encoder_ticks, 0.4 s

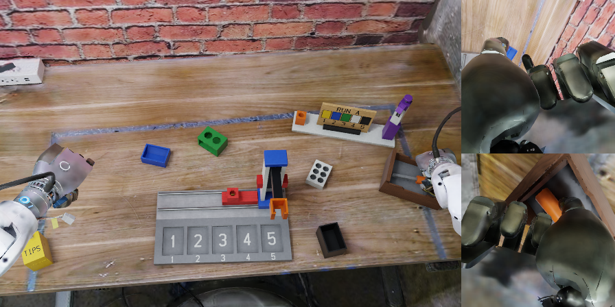R joints -43 -79 -36 -97 -31 -21 30, 526 -544 37, -7 -23 -97, -96 29 0, 20, tips 2 -146 243, 2 -174 245, 12 -136 156, 36 -137 149, 50 -146 133. L joints 99 70 -44 -132 40 -11 -32, 482 324 269, 33 25 -91, 91 -33 24, 30, tips -41 151 229, -40 190 226, -16 150 130, 6 152 125, 21 164 111. Camera 27 31 1134, 50 -4 -87, -8 -100 0
1559,1147,1639,941,1691,1807,2394,20,2,-146,243,2,-174,245,12,-136,156,36,-137,149,50,-146,133,3170,2843,1550,550,2506,1923,1689,30,-41,151,229,-40,190,226,-16,150,130,6,152,125,21,164,111

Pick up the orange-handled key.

1556,1103,1662,903,1723,1804,2414,8,2,-146,244,2,-174,245,12,-136,156,36,-137,149,50,-146,133,3160,2859,1545,556,2443,1908,1679,50,-45,143,231,-43,200,228,-16,150,130,6,152,125,21,164,111
